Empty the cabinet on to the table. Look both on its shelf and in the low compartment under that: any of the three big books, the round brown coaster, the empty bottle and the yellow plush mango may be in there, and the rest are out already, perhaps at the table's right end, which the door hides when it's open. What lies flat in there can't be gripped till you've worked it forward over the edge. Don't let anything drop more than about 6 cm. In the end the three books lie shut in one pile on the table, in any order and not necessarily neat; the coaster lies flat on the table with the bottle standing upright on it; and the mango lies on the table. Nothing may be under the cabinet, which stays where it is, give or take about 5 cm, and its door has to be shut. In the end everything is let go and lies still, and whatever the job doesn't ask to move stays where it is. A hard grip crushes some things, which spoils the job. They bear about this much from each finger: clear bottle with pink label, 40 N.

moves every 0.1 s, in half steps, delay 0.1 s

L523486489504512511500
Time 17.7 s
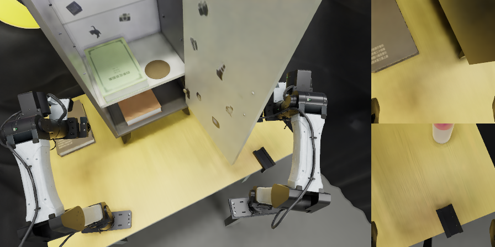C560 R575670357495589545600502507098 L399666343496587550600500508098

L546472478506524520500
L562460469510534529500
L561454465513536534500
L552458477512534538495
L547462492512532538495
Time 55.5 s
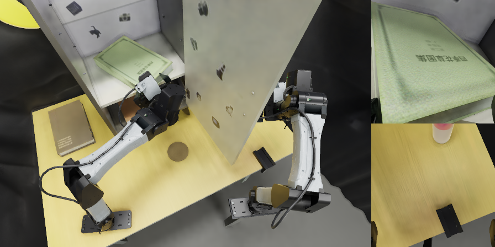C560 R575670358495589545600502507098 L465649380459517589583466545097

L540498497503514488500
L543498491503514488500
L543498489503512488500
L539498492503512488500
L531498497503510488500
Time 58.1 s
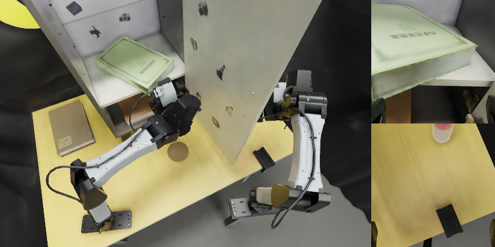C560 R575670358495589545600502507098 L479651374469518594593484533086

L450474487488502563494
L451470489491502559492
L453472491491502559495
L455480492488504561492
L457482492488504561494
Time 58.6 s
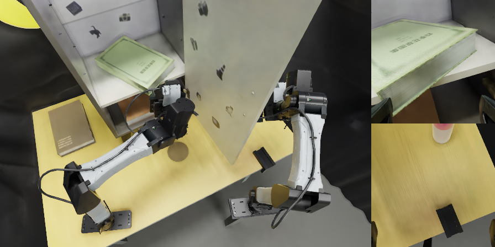C560 R575670358495589545600502507098 L477651373472515595595519525074

L455482492491504559494
L455482492491502559500
L453482489491502559500
L455480490493502558500
L454482487493502558500
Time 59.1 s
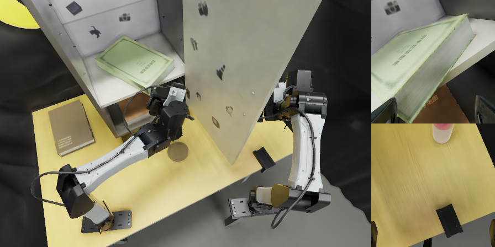C560 R575670358495589545600502507098 L476652373476512596585551515068

L454482487495502558500
L454480487495502558500
L454482487495502558500
L454482487497502557500
L454484487497502557500
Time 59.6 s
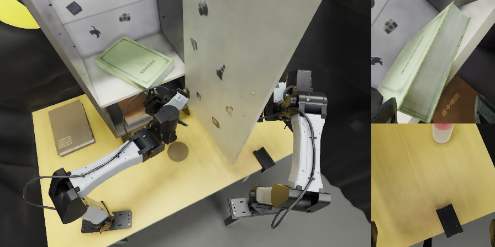C560 R575670358495589545600502507098 L474653372480509598563577505068

L454484485497502557500
L456484486499502557500
L456484486500502555500
L456486486502502556500
L458488486501500551500
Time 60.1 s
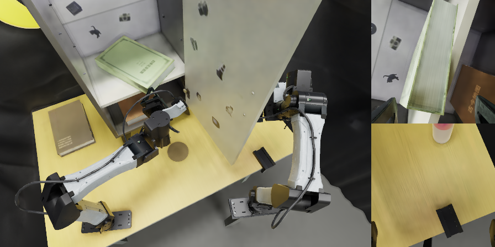C560 R575670358495589545600502507098 L471654370485506599534594499068

L458490486502498546500
L460490487502496535500
L458492486503496533500
L456494486503496533500
L458494486502496529500
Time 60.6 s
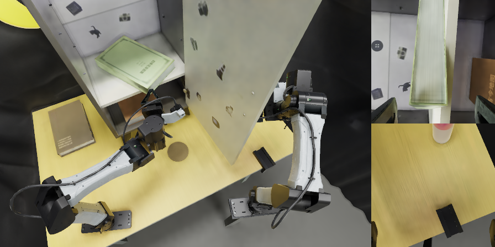C560 R575670358495589545600502507098 L469655369490503599509600498068

L461490489502494519500
L465488492504492511500
L466488494503490505500
L464490494503490503500
L464490494502490502500
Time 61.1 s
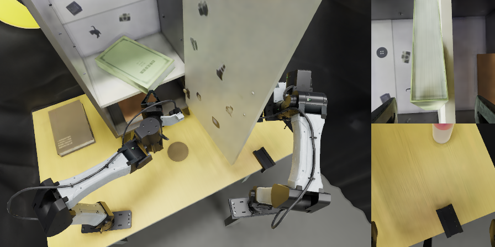C560 R575670358495589545600502507098 L469655368492502600499600498068

L464490494502490500500
L471492493502490500500
L480496496502492500500
L488502497500494502500
L494504501
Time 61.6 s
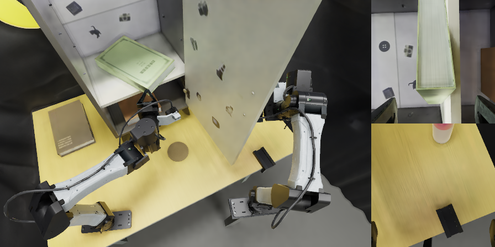C560 R575670358495589545600502507098 L465654367489501599499600499068

L496502499
hold
hold
hold
hold
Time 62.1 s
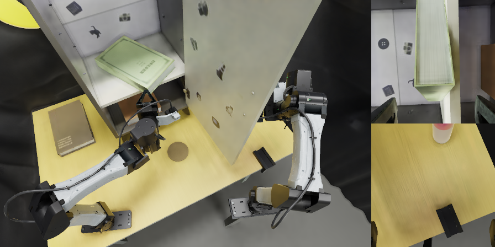C560 R575670358495589545600502507098 L464654367487501599499600499068

L500500510500490500500
L498500520500480500500
L498498528500472500495
L499494533500470498495
L497488532503468497495
L493486531503468497500
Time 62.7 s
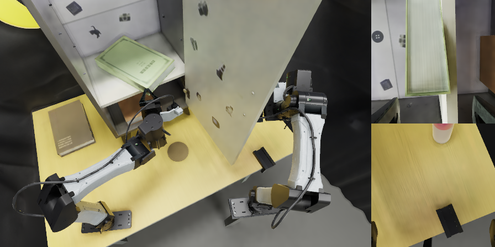C560 R575670358495589545600502507098 L464655371475502597497600498063

L499490533503472497500
L503492533503478497500
L501494533502486498500
L498494534502494498500
L498494526
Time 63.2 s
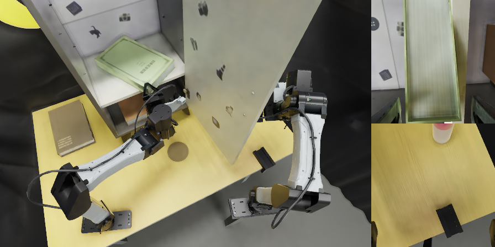C560 R575670358495589545600502507098 L463654377461501592497600498061

L501492521
L511494515
L513494513
L514494511503502497460
L514496511503502497460
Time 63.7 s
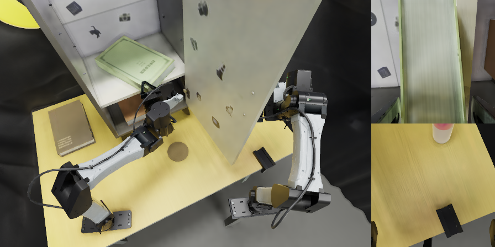C560 R575670358495589545600502507098 L461654378459501591497600498043

L514496511502502498467
L514496511502504498470
L512496511502504498470
L512496511500504498470
L512496511
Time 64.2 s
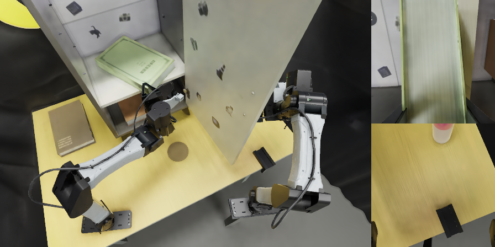C560 R575670358495589545600502507098 L461654378459501591498600498041

L512494511
L508488508504504499490
L507482506506504499490
L506468499510504500490
L505456495512504503490
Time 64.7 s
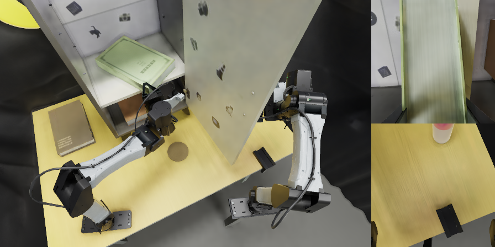C560 R575670358495589545600502507098 L462654379458501591497600498041

L505442487516506504490
L502432480518506502490
L502438480519506498490
L500442484518506492490
L497448485517504489490
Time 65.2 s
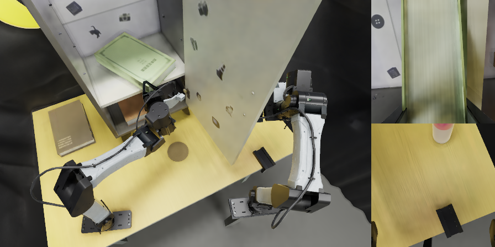C560 R575670358495589545600502507098 L462651378458497591490599499041

L497452485517506488490
L499452485518506486490
L499454485518506486490
L499454485516506485490
L499456485516506485490
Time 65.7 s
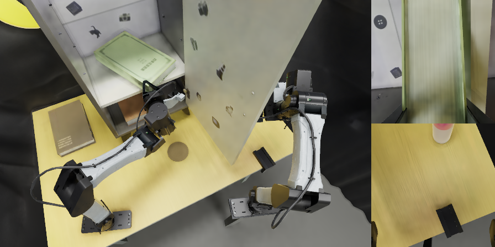C560 R575670358495589545600502507098 L462651378458495591488599500041

L497460487514504485490
L496466491513504487490
L495478495508502492490
L500492500
L503502505
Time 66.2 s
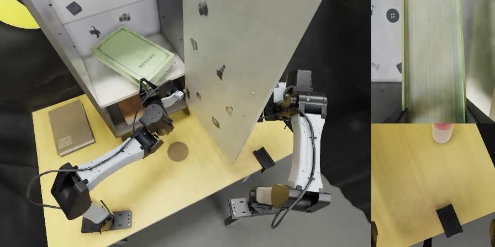C560 R575670358495589545600502507098 L461645376459492591495600507041

L505506505
L505506505
L497486493507514504490
L492464480515528505490
L488446464525538506490
L485422456536544504490
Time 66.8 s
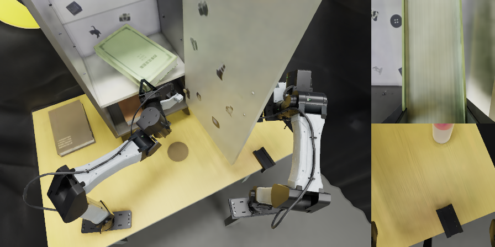C560 R575670358495589545600502507098 L462645374467489594493599509041

L484412451543542502490
L487412448546542504490
L491422442546540506490
L493428439547538509490
L495432433547536509490
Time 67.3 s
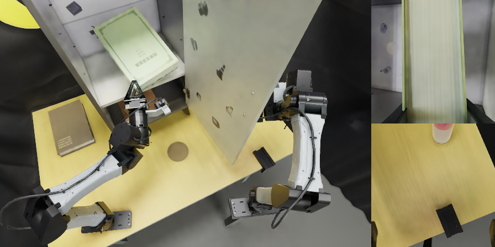C560 R575670358495589545600502507098 L458634365492470595495595529041

L492430428550536507490
L490430420552534506490
L485430413554532504490
L482432406554530504490
L481434401556528505490
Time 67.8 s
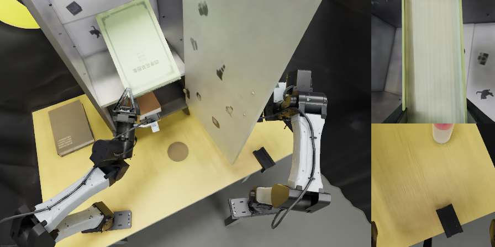C560 R575670358495589545600502507098 L456628353514451586497587550041

L480440399556524505490
L478446397556522505490
L478454397554520506490
L476460396552516506490
L473466395550514505490
